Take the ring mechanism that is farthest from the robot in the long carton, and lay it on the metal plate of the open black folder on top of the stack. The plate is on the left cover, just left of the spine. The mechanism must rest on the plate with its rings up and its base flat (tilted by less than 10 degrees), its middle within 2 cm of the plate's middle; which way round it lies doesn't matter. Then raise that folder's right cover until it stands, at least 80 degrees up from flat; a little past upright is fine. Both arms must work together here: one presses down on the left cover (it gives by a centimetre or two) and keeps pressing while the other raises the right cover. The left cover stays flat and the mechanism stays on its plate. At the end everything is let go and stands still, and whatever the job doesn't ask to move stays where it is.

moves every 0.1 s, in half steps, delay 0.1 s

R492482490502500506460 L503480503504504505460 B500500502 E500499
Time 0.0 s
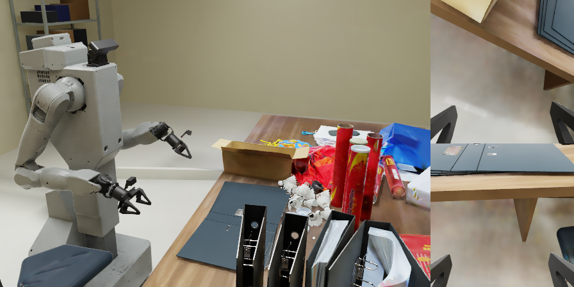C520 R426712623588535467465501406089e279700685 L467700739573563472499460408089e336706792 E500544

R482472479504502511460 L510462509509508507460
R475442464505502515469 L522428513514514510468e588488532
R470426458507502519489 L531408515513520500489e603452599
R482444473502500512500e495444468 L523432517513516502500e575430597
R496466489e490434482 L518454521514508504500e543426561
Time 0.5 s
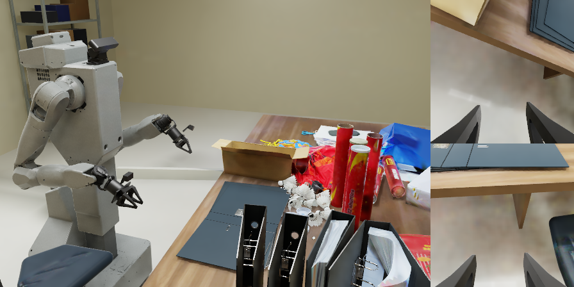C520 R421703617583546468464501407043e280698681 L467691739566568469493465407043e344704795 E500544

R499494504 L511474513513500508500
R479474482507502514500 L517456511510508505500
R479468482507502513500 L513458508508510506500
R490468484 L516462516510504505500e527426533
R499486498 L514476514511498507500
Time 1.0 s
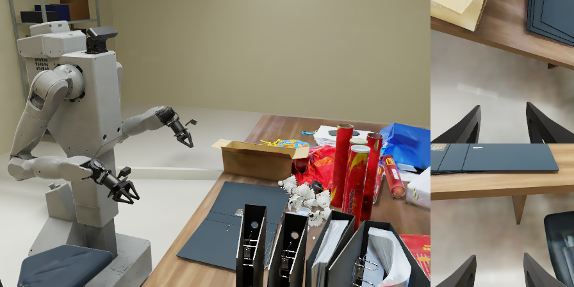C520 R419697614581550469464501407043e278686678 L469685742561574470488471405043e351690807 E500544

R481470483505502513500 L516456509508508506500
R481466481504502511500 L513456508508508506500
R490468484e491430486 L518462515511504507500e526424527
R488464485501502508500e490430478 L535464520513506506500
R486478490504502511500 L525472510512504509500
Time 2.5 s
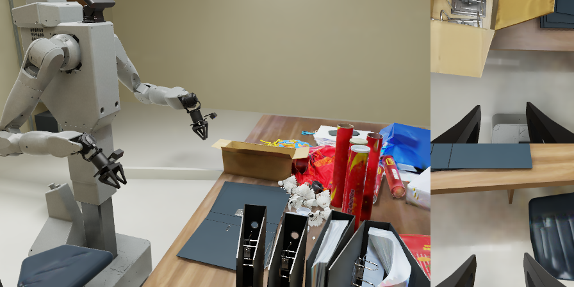C520 R409675602567569474463501407043e276653663 L487676745537591479473488404043e392638834 E500544

R499494496e490492478 L617474541520512510500e648380528
Re485490476 L608476540519512510500e639376527
R494502494 L601476541518510509500e627378523
R494504496 L596474543517508507500e613382519
R494504500 L582472541514506504500e594394520
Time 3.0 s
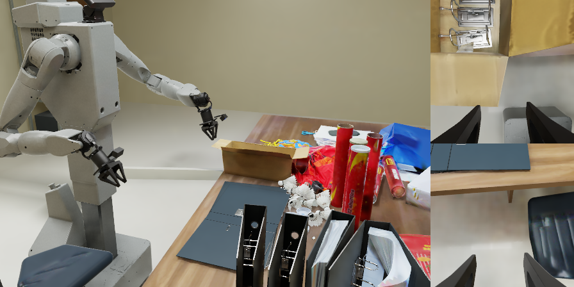C520 R409672601567569474463501407043e276652659 L498676747530594483466494406043e410625837 E500544

R496502499e486488477 L575472539512504504500e581406514
Re483486470 L568470535511502502500e567418510
L562470531509502501500e557430505
R499496498 L555472523506502500500e547442502
L547474519506502498500e538452499
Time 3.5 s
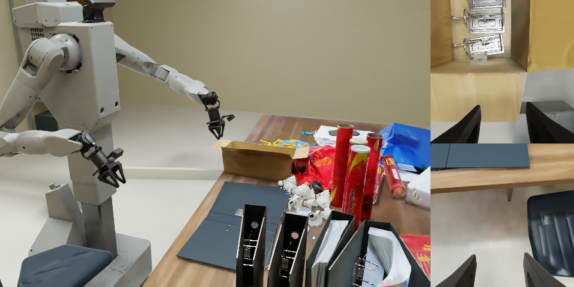C520 R409673601566570474462501407043e274651656 L506676750525596487463497407043e422613838 E500544

R502496499e484484466 L541472513506502498500
Re484484466 L526478508
R499496496 L516484503
R497496497 L509490501
R500500506 L506492504
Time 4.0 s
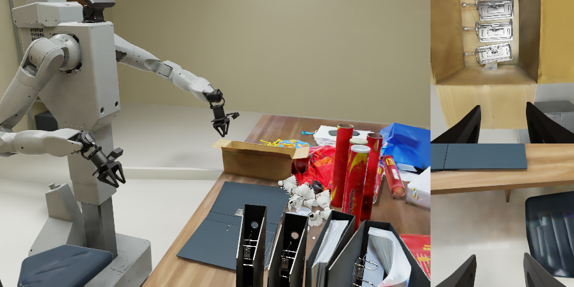C520 R409673599566570472462500408043e272649653 L512673752525596489462500408043e427607838 E500544

R502500506 L506494504
L505494502
R499494498 L504494501
R499494498 L502494499
L502494499
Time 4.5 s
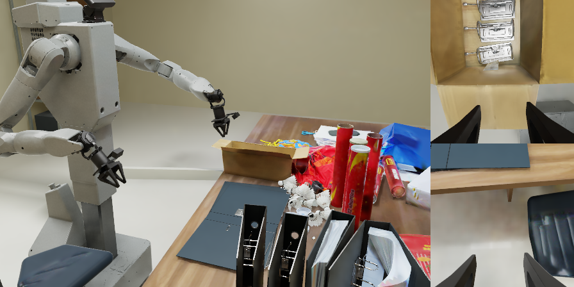C520 R409673601567570474462501407043e273649653 L512673753525596490462500408043e427607838 E500544

L500494500
L500496500
hold
hold
L500496500
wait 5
B505500500
B510501500
B515501500
B518502500
L500496500 B520502500
L500496500 B520503500
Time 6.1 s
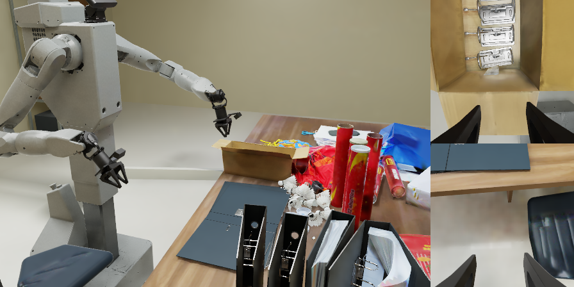C520 R412673600566570474462501407043e275649652 L515673751525596490462500408043e430607837 E500544

B520503500
B520503499
B520503500
B520503500
B520503500
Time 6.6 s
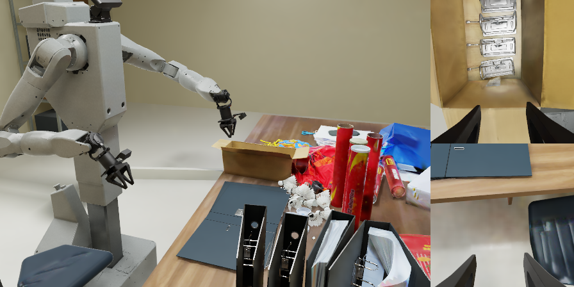C520 R418673598566570474462501407043e281649650 L521673750525596490462500408043e436607835 E500544

B520503500
B520503500
B520503500
B520503500
B520503500
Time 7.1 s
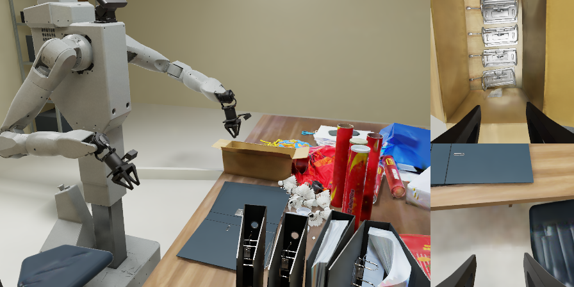C520 R424673596566570474462501407043e287649649 L527673748525596490462500408043e442607833 E500544

B520503500
B520504500
B520504500
B520504500
B520503500
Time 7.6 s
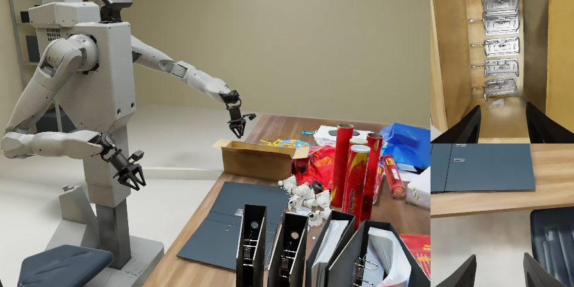C520 R430673595566570474462501407043e293649647 L533673747525596490462500408043e448607832 E500544

B520503500
B520503500
B520503500
B520503500
B520503500
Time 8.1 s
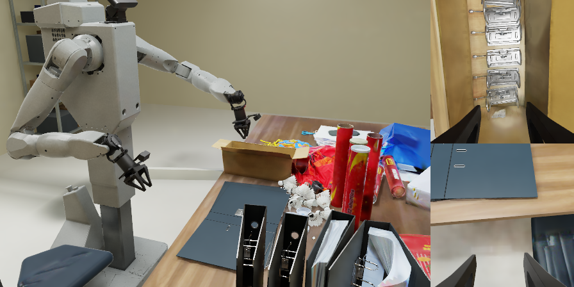C520 R436673593566570474462501407043e300649645 L539673745525596490462500408043e454607830 E500544

B520503500
B520503500
B520503500
B520503500
B520504500
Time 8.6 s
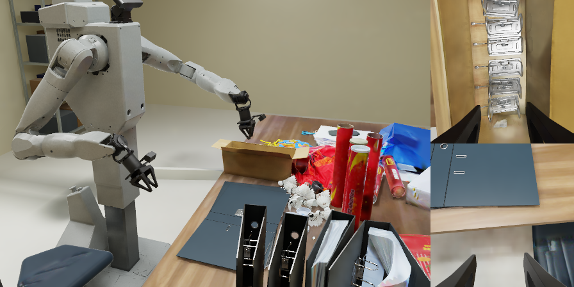C520 R442673592566570474462501407043e306649644 L546673743525596490462500408043e460607829 E500544

B520504500
B520504500
B520503500
B520503500
B519503500
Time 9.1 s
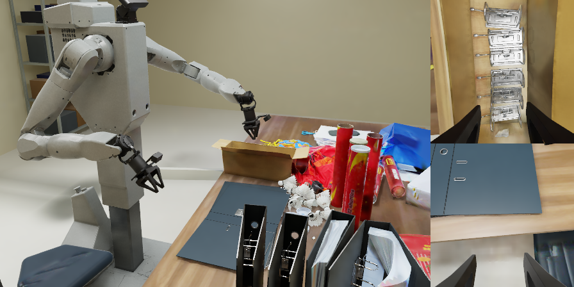C520 R449673590566570474462501407043e312649642 L552673742525596490462500408043e467607827 E500544

B519503500
B519503500
B520503500
B520503500
B520503500
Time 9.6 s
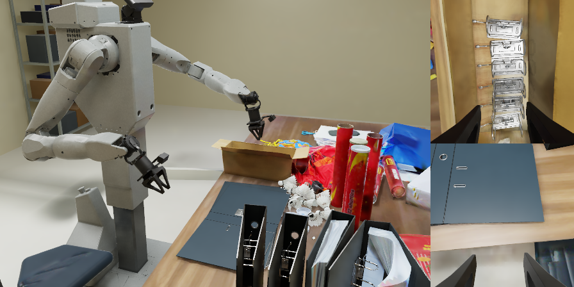C520 R454673589566570474462501407043e318649641 L558673740525596490462500408043e472607826 E500544

B520503500
B520503500
B520503500
B520504500
B520504500
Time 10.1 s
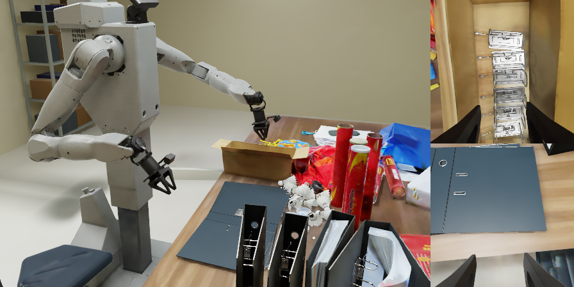C520 R461673587566570474462501407043e324649639 L564673739525596490462500408043e479607824 E500544

B520504500
B520503500
B520503500
B520503500
B520503500
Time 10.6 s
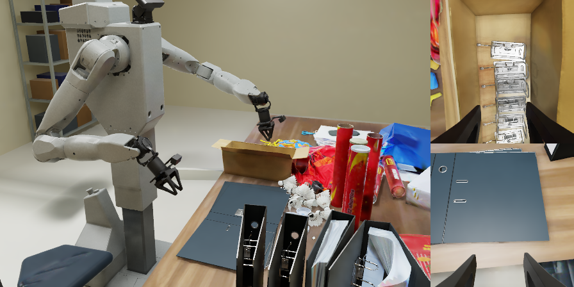C520 R467673586566570474462501407043e330649638 L570673737525596490462500408043e485607823 E500544

B520503500
B515503500
B510502500
B505502500
hold
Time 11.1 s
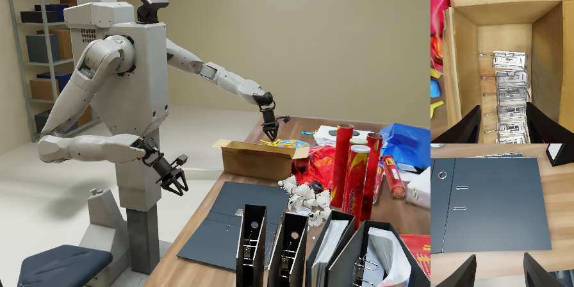C520 R472673584566570474462501407043e335649636 L575673736525596490462500408043e490607821 E500544

hold
hold
L509514495498500494513
L516532492494500489513
L524554489494498483508
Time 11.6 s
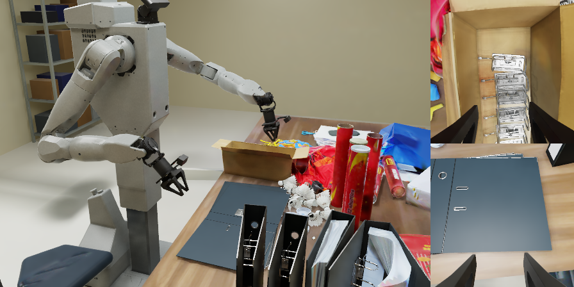C520 R472673584566570474462501407043e335649636 L577673736528595488462500408051e490607821 E500544

L516572486493500486500e503504490
L507568483494502489500e507496491
L512546487495500493500
L533516491497498491500
L528518488497500492500
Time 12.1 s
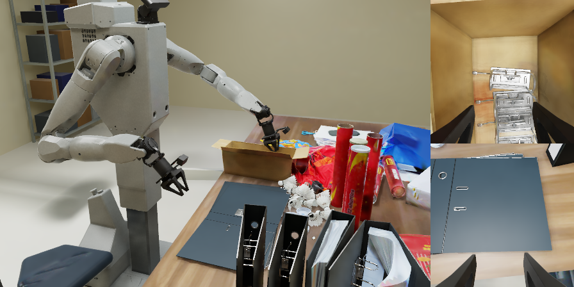C520 R472673584566570474462501407043e335649636 L580689735537592485462500408055e490610820 E500544

L509528484497500497500
L502528487
L500514489e511490494
L502510493e511486496
L504508494
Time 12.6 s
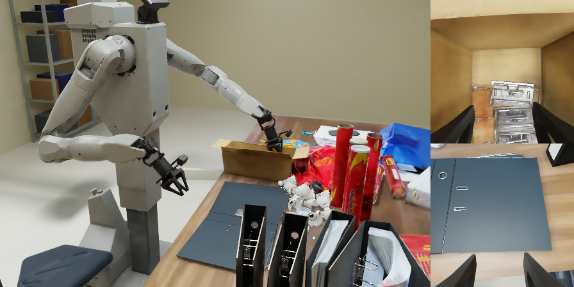C520 R472673584566570474462501407043e335649636 L582695733539591484462500408055e491611817 E500544

L517496494
L511504494
L503512490
L500510489
L499506492
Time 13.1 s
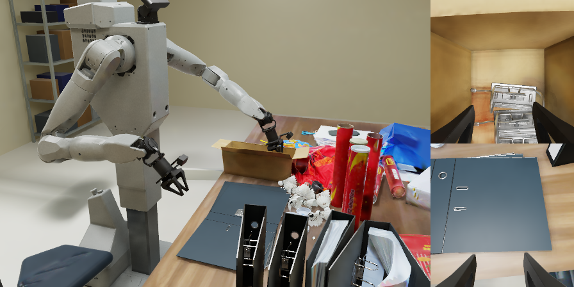C520 R472673584566570474462501407043e335649636 L584697733540590484463500407055e492611816 E500544

L500500494e506490498
L499500496e506490500
L502494495
L504492494
L499498496
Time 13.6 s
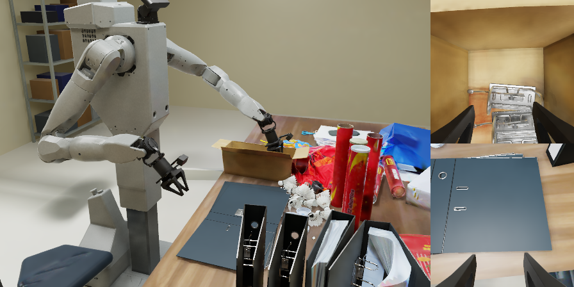C520 R472673584566570474462501407043e335649636 L584698732540590484462500408055e493611815 E500544

L498500501
hold
hold
L499496498
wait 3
L500496500
L499516503
L500538506499498498500
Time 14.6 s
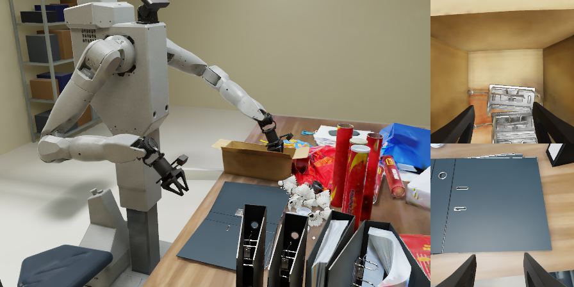C520 R472673584566570474462501407043e335649636 L585698732540590483462500407055e493611815 E500544

L498550507
L498544501
L491542499
L494532500
L496524499
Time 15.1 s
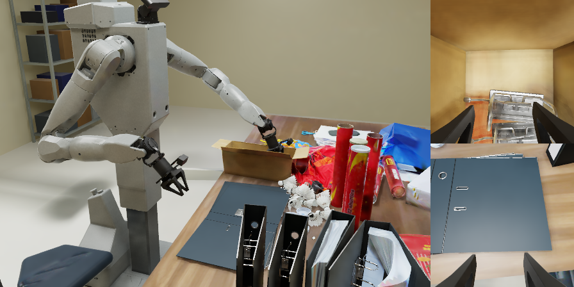C520 R472673584566570474462501407043e335649636 L586706733541590483463499407055e493614812 E500544

L496518501
L496518501
L497518503
L498520505
L496518506
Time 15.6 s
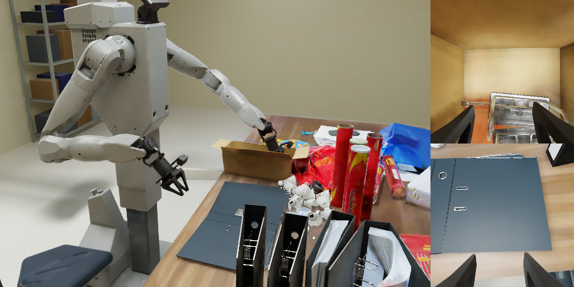C520 R472673584566570474462501407043e335649636 L586710734541589483463499407055e493615811 E500544

L494512502
L494508500
L495504498
L495504498
L496502499
L496502499
L496502501
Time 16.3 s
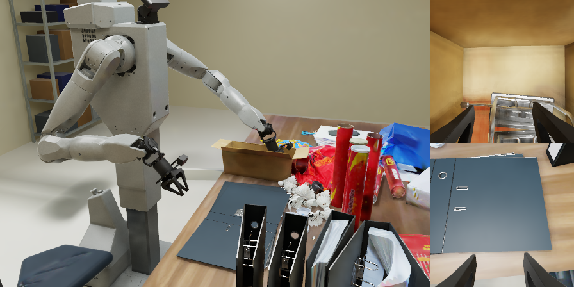C520 R472673584566570474462501407043e335649636 L586712734541590483463499407055e493616810 E500544

hold
hold
hold
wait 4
L499496498500500500460
L500496500500500500460
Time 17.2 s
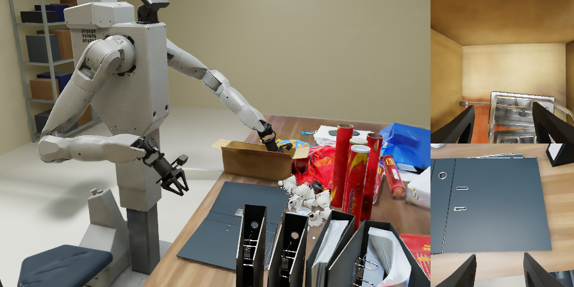C520 R472673584567570474462501407043e335649636 L586712734541590483463499407049e493616810 E500544

L500496500500500500460
L500496500500500500479
hold
hold
hold
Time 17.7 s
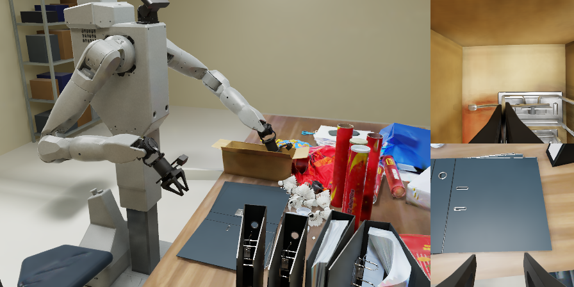C520 R472673584567570474462501407043e335649636 L586712734541589483463499407004e493616811 E500544

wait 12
L506478498
L513458495
L514424497
L520390502
L523364505
L519364506
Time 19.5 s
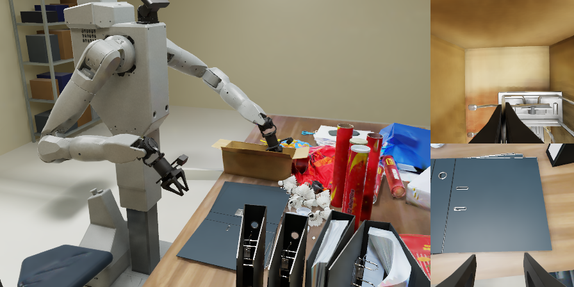C520 R472673584567570474462501407043e335649636 L586700733539590484463499407004e493612814 E500544

L508370504
L503374503
L501374491499506498497
L497374480499510498497
L488410455499520498497
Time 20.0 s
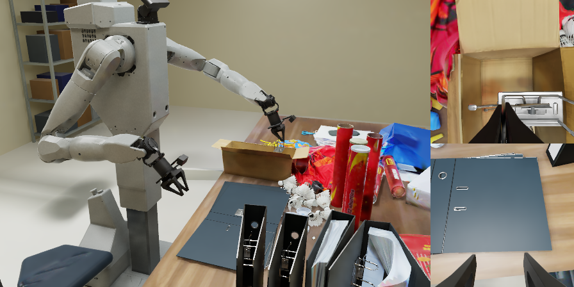C520 R472673584567570474462501407043e335649636 L586671732539590483461500408004e495602821 E500544

L480446437499526498497
L477472442499524498497e522472490
L472486432498526501497e524472485
L474486426497530499497
L491470433498526494497
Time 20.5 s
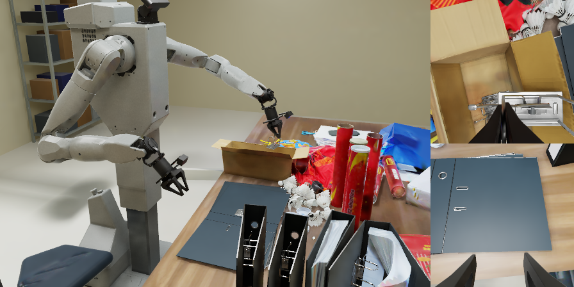C520 R472673584567570474462501407043e335649636 L579665720533591476443499418004e498597820 E500544

L486478431499526496497
L473492429499528498497e530474472
L473496435499526498497e532468476
L479484429497528499497
L489472421496528495497
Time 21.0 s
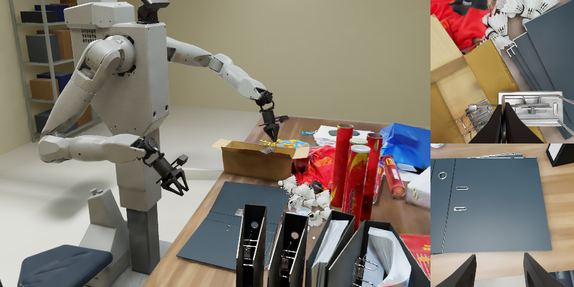C520 R472673584567570474462501407043e335649636 L572666706526591469426498433004e504594814 E500544

L487478428496524495497
L476500432499526498497e533470463
L472510433500528500497e536466458
L480504431499528498497e536468453
L492486418496526495497
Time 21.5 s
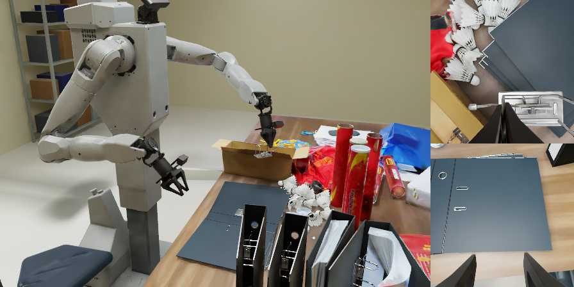C520 R472673584567570474462501407043e335649636 L565668692518591463412497452004e510591806 E500544

L488492419496526495497
L479510429499526496497
L472522432500526500497
L473524429498526501497
L477522428497526499497
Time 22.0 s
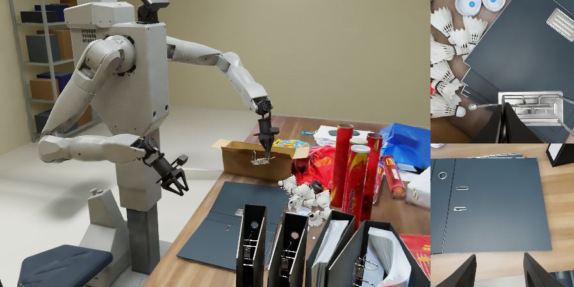C520 R472673584567570474462501407043e335649636 L560672676510590458404498473004e516590794 E500544

L488506447497516497497e506518462
L488510449499516496497e503524461
L481524445498518501497
L471548447503522501497
L471532453501516502497
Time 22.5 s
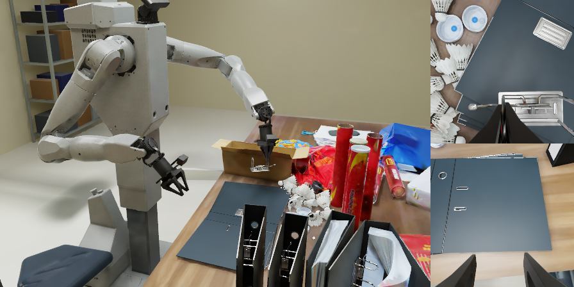C520 R472673584567570474462501407043e335649636 L558676663505590456401500489004e519593783 E500544

L475520447498518501497e497530456
L478524444497520499497e493536451
L481538441499522496497
L468536458501516504497
L467528450499516503497
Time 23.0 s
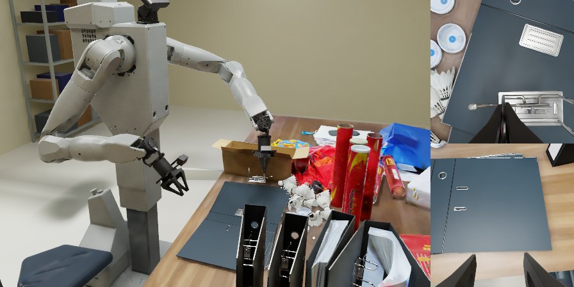C520 R472673584566570474462501407043e335649636 L552684652498590457400500505004e519599772 E500544

L477524442498520501497e490534446
L481534439499522498497e484542436
L478524450498514501497
L459534457499516504497
L472530457501516502497
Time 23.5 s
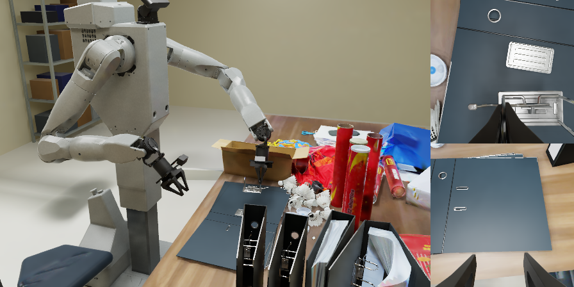C520 R472673584566570474462501407043e335649636 L547691640491590457402500520004e517605759 E500544

L487524458499514498497e481532454
L483516459497514499497e478536461
L477518466497510503497
L474526481501508504497
L487514481500506500497
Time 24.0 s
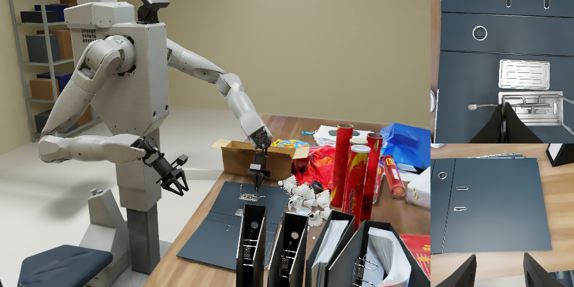C520 R472673584566570474462501407043e335649637 L543697632486590458405500530004e514610750 E500544

L491504482500506500497e487516481
L491504482500506500497e485518482
L491504482498506501497
L483514489501506502497
L488508489
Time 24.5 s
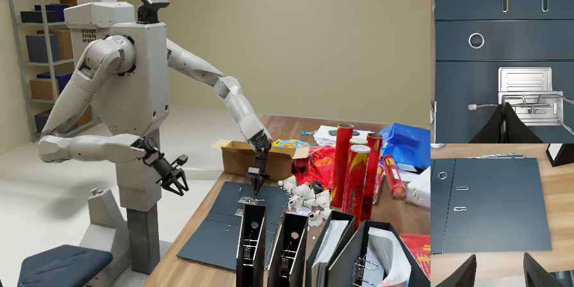C520 R472673584566570474462501407043e335649637 L542699629485590459406500535004e512613746 E500544

L494500489
L495496493e492506496
L497496497e493506498
L495500498
L496502501
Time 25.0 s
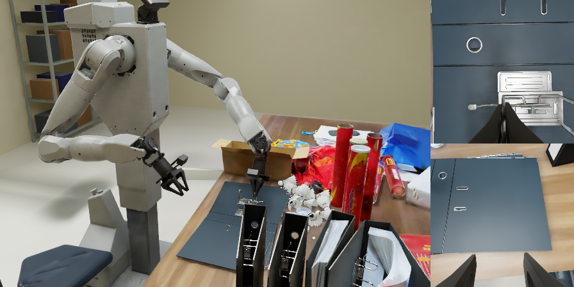C520 R472673584566570474462501407043e335649637 L542699628485590459407500536004e511614745 E500544

hold
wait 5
L499496498
L498512488
L495526480500498500497
L493526479
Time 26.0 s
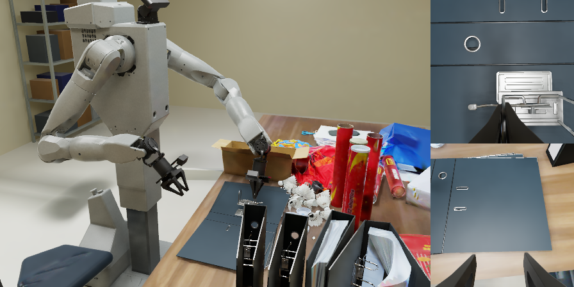C520 R472673584566570474462501407043e335649637 L542701627484590459406500535004e511615744 E500544

L488524483
L495518487498498501497
L501516491
L500514494
L500510494e486512490
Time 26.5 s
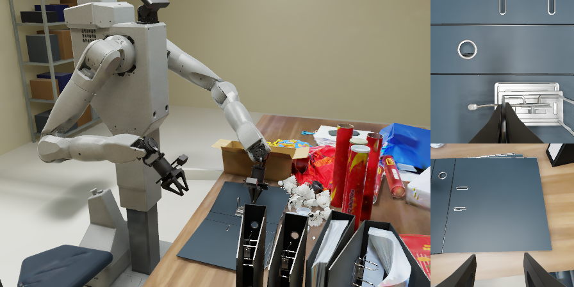C520 R472673584566570474462501407043e335649637 L540708624484590459406499534004e508618739 E500544

L498508494e487512492
L497512497
L496516499
L500508500
L498504501
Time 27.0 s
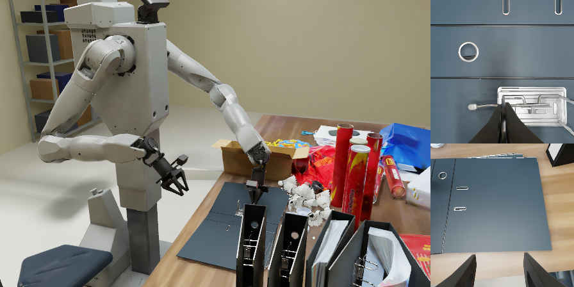C520 R472673584566570474462501407043e335649637 L541710623485590458406500534004e506621737 E500544

L497504503
L498504505
L498502505
L498502505
L499502503
hold
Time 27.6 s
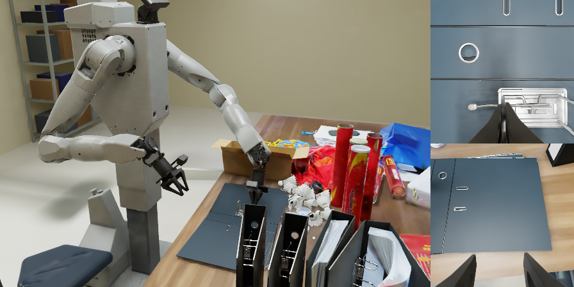C520 R472673584566570474462501407043e335649637 L541710623485590458406500534004e505621736 E500544

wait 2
R496506495505502496500 L499500503500500500540
R493514487512506492500 L499500503500500500540
R486528477523514488500 L507496525500500500540
R481540475529518486500e491494516 L524484543499500498540
R482540479527516486500e487490505 L533492565499498498540
